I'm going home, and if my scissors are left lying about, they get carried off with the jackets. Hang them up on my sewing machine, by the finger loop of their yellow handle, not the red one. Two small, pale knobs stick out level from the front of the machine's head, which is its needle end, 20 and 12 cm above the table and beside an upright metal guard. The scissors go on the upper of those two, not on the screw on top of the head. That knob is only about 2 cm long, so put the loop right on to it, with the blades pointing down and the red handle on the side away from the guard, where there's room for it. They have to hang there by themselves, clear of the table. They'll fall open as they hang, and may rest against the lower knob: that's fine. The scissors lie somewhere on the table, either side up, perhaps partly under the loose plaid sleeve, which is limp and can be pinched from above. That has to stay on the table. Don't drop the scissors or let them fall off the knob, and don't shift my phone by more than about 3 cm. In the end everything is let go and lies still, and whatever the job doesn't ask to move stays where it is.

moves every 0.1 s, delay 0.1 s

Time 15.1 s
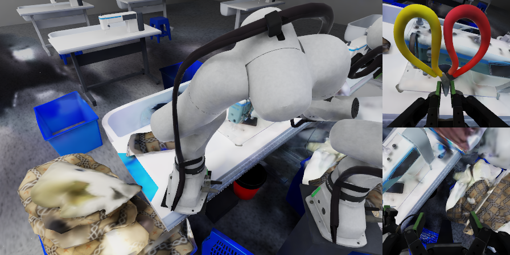C540 R668593439509589545598500479086e622546297 L594644452456552573575475562017e541542347

L495520513503503509490
L495516514504502508490
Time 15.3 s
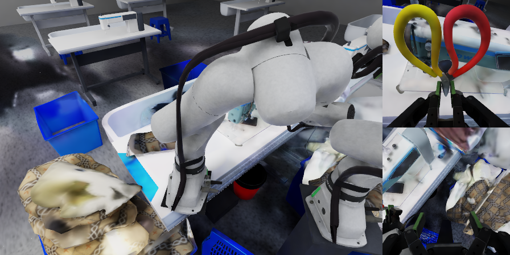C540 R668593439509589545598500479086e622546297 L593649453456551574578480560017e545545347

L496514513503502507490
L496511513504501506490
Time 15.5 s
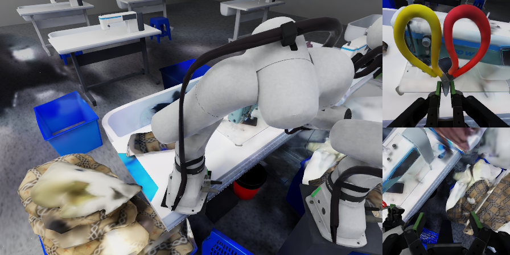C540 R668593439509589545598500479086e622546297 L593652453456551574579483559017e546546347

L496508512504501505490e513520489
L497505511504501504490
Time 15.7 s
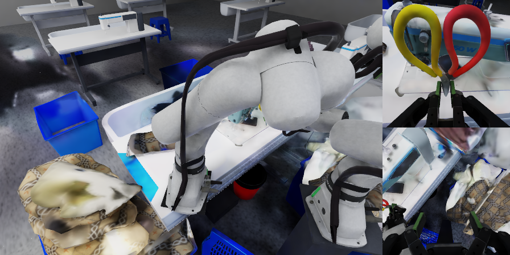C540 R668593439509589545598500479086e622546297 L593655454456551574580486558017e548548347

L497503511505500504490
L497502511505500503490
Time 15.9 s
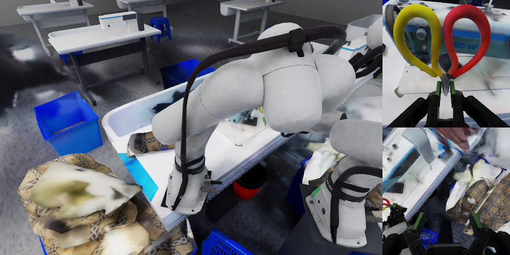C540 R668593439509589545598500479086e622546297 L592657454456551574581488557017e549549346

L497502511505500503490
L497502511505500503490
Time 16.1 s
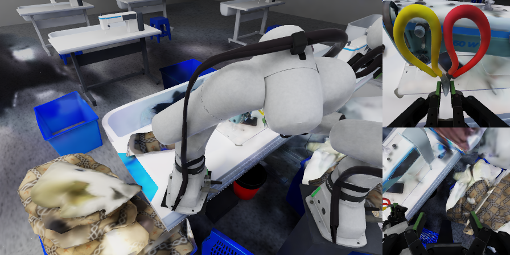C540 R668593439509589545598500479086e622546297 L592658455456551574582489556017e550550346

L497500510505500503490
L497497509505499502490
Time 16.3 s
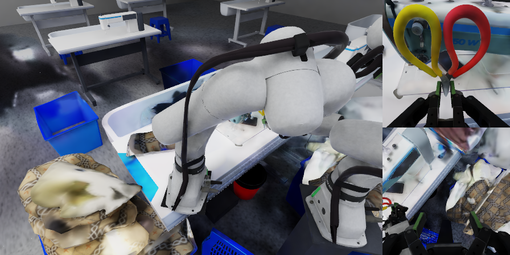C540 R668593439509589545598500479086e622546297 L592659455456551574582490556017e550550346

L498495509505499501490
L498494509505498501490
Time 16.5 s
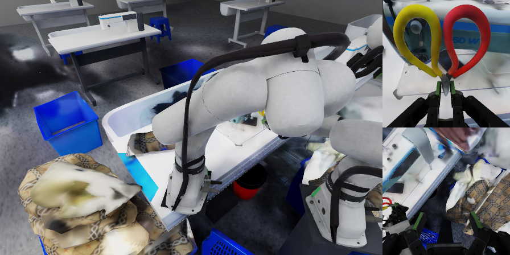C540 R668593439509589545598500479086e622546297 L592659455456550574582490556017e550550346

L498493509506498501490
L498493508506498501490
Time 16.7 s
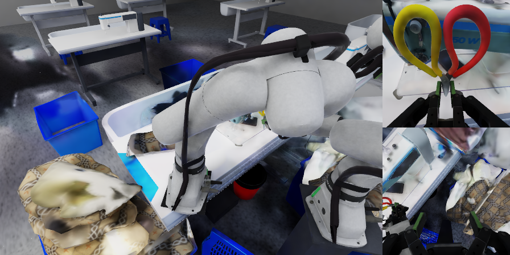C540 R668593439509589545598500479086e622546297 L592659455456550574582490556017e551551346

L499493507505499501490
L500493505505499500490
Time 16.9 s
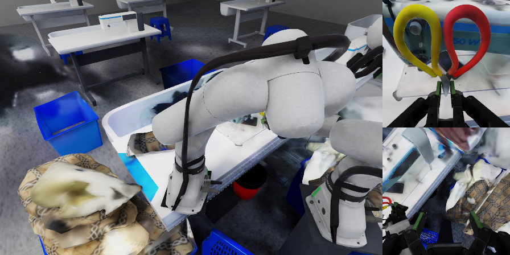C540 R668593439509589545598500479086e622546297 L591659456455549575582490556017e551552346

L501494504504499500490
L501494502503499499490
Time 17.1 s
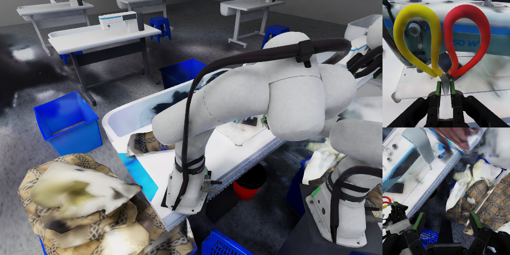C540 R668593439509589545598500479086e622546297 L592659457455548576582489556017e552553345

L500495500
L499496499
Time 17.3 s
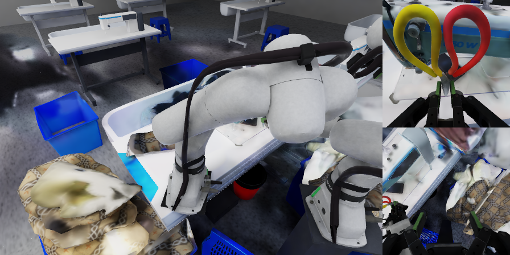C540 R668593439509589545598500479086e622546297 L592658458455547576582488556017e552553345

L498498498
L498499497
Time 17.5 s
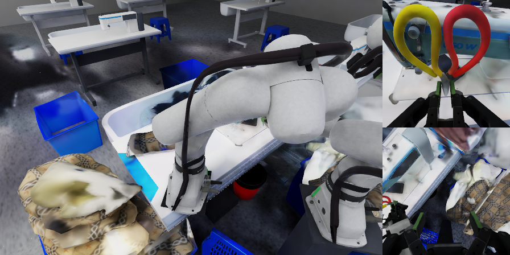C540 R668593439509589545598500479086e622546297 L592658458455546576582487556017e552553345

L499500497
L499500498
